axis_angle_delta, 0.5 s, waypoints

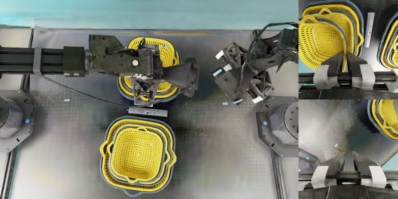R 93 -218 177, 1 15 -99, 78 62 10, 14. L 100 5 161, 24 -4 -97, -96 10 -25, 4. Camera -129 12 716, 29 -2 -96, 2 -100 3

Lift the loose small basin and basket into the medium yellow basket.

right position: -0.1 0.1 0.0; rotation: 0.43 -0.89 -0.15 0.6; gripper: 1.4
left position: 0.4 -0.2 -3.2; rotation: -0.82 -0.41 0.40 0.4; gripper: 0.0
